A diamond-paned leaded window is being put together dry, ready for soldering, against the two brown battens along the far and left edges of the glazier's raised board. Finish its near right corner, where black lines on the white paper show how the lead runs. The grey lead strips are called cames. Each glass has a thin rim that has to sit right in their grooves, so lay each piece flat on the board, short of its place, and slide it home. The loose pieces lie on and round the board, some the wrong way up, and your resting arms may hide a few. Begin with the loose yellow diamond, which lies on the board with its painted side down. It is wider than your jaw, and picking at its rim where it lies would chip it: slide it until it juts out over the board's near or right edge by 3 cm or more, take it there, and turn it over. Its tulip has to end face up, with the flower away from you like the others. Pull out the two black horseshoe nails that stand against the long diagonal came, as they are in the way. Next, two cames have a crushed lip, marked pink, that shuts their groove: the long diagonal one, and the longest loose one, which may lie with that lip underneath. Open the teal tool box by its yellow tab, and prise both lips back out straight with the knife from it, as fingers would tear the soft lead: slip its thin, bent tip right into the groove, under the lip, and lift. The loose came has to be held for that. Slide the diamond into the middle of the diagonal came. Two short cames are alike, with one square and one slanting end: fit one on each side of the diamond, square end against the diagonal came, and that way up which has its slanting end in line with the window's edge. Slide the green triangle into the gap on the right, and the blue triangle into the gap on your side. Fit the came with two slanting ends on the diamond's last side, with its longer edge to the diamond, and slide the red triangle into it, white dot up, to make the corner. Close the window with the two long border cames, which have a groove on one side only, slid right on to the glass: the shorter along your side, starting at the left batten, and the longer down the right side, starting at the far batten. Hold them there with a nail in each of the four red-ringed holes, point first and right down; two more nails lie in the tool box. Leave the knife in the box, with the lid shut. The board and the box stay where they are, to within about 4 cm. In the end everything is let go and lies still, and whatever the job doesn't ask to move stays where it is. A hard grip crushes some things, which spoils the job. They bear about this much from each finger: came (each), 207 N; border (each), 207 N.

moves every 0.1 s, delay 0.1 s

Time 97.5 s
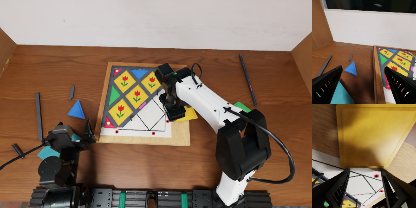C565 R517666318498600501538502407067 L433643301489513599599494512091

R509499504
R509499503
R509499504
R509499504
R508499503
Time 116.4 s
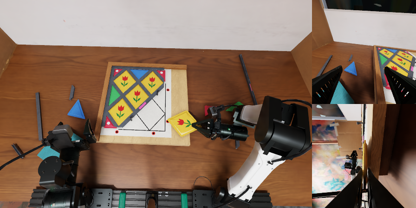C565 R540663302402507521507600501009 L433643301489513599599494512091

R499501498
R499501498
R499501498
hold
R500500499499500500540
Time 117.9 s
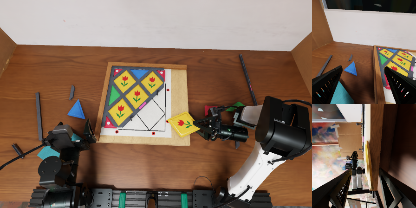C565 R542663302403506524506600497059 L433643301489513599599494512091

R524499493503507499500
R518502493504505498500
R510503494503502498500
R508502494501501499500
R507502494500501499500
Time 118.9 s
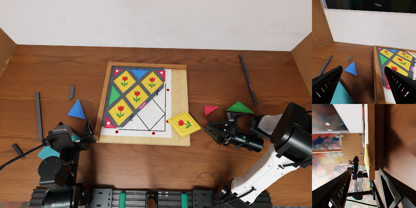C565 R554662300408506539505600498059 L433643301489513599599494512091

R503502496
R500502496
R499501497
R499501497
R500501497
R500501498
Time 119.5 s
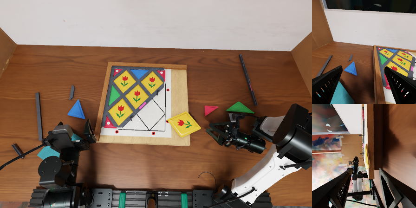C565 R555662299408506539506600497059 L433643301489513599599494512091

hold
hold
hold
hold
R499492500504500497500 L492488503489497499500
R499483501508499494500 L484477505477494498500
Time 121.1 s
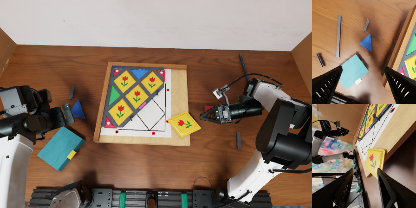C565 R546651307407535492528584546051 L415647305485590542593498537091

R483499511519471482495 L495493503
R483501512518471482495 L495492503
R483503512517472482494 L496494502
R483504513518472482500 L497494502
R483504513518472482500 L497496501
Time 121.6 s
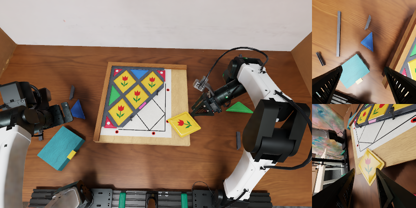C565 R539650312426561472521561576044 L414647306485591539593499537091

R484504515519472482500 L498498501
R484504517519472481495
R484504517519472480495
R483503518519472480495
R483503518518472479500
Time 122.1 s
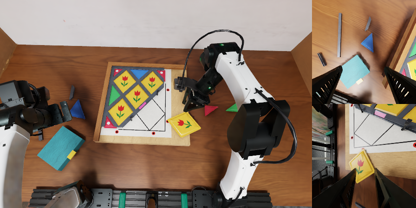C565 R531650317455583467500537593038 L413646307485591540593499537091

R483503520518472479500
R483503520518472478500
R484503520518472478500
R484501520518472477500
R483500522518472477495
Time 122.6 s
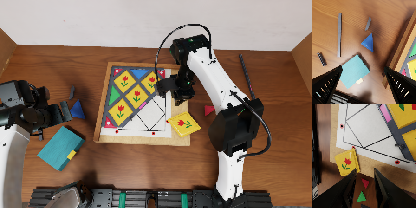C565 R523651325489597480471517594037 L413646307485591540593499537091

R482500522518472477495
R482499522517472476500
R482498523517472476500
R481498524520473477500
R481498524523473479500
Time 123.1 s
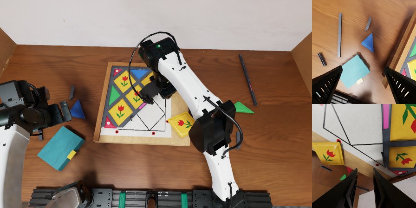C565 R514651333519598504442508581032 L413646307485591540593499537091

R481499523525474480500
R484494517524475479500
R492482509518483485500
R499475503511490490500
R502475501507495495500
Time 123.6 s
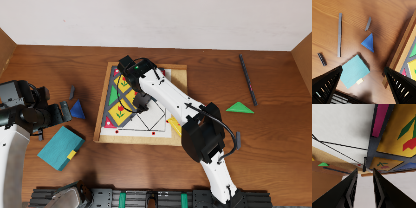C565 R506657341533587536421504562032 L413646307485591540593499537091

R500479501506497498500
R499483500505498500500
R498484499504499501500
R497486499503499501500
R497491498
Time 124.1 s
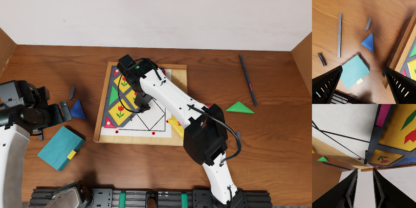C565 R507653342534585540420504560032 L413646307485591540593499537091

R497496499
R498498499
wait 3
R499498500
R499498501
R499498501
R499498501
hold
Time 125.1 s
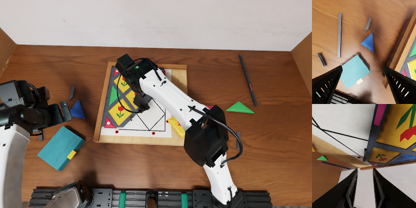C565 R506651342534584542419503559032 L413646307485591540593499537091

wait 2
R500507500
R501513500
R502515498
R504519496
R504519496
R504518497
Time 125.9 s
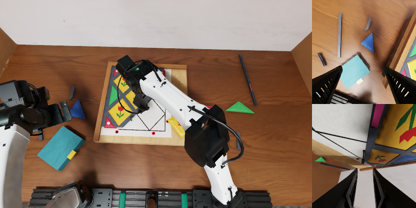C565 R506653342533584543419501559032 L413646307485591540593499537091

R504514497
R504514497
R504515497
R504517497
R504514497
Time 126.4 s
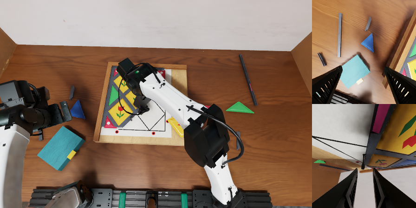C565 R506656342533584543419501559032 L413646307485591540593499537091

R504512497
R504511497
R504510497
R504510497
R504510497
R503508497
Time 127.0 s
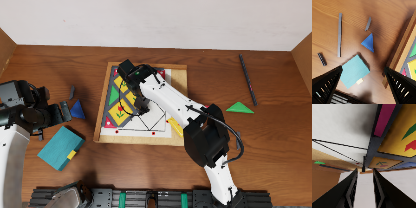C565 R506658342533584543419502559032 L413646307485591540593499537091

R502505499
R501503500
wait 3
R500501500500500500495
R500501500500500500495
R500501499500500500493
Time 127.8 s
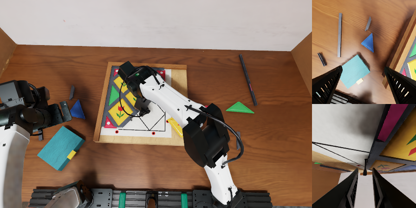C565 R506659341534584542419503559029 L413646307485591540593499537091

R500501500500500500493
R500500500500500500493
R500499500501500500493
R500499500501500500493
R501499500500500500493
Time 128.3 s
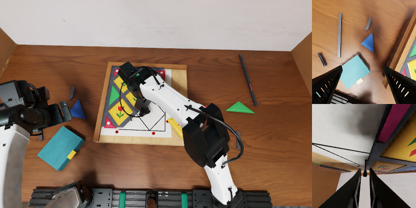C565 R506660341534584542419503559016 L413646307485591540593499537091

R500498500500500500494
R500498500501500500495
R500497500501500500495
R500498500501500500495
R500498501500500500495
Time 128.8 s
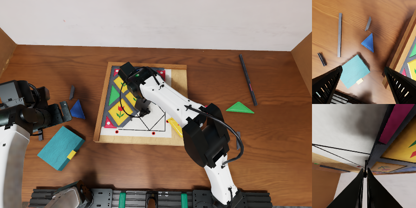C565 R506660341534584542419503559007 L413646307485591540593499537091

R500498500500500500495
R500499501500500500507
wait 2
R500494501
R500490501
R499486502
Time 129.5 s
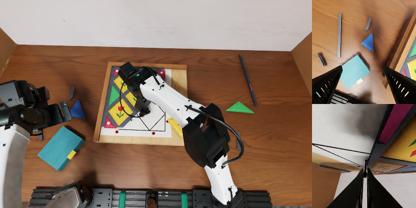C565 R506660341534584542419503559007 L413646307485591540593499537091

R500484502
R500484502
R499483502
R499481502
R499481503
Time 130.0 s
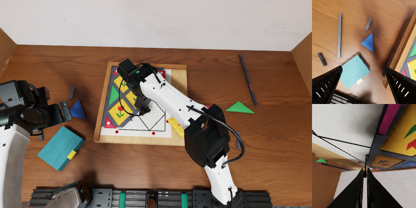C565 R507655341534584541419504559007 L413646307485591540593499537091

R499486503
R498490503
R499494503
R499495503
R498495503
R499495503
